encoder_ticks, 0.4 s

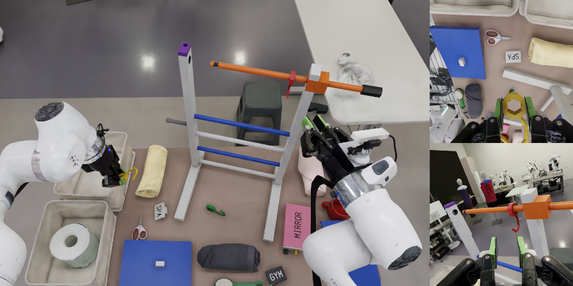R joints 14 -45 5 -141 8 183 9, 469 -244 607, 95 31 -4, 29 -93 -24, 32. L joints -22 -17 12 -112 -10 99 -108, 474 278 326, 1 -22 -98, 99 16 -3, 34. Camera 3 -10 1233, 55 0 -84, -1 -100 0
2207,1533,2108,442,2144,4133,2155,32,1795,1858,2181,773,1933,3180,817,34

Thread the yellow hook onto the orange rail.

2214,1533,2118,445,2102,4119,2105,32,1788,1829,2160,791,1885,3146,733,0
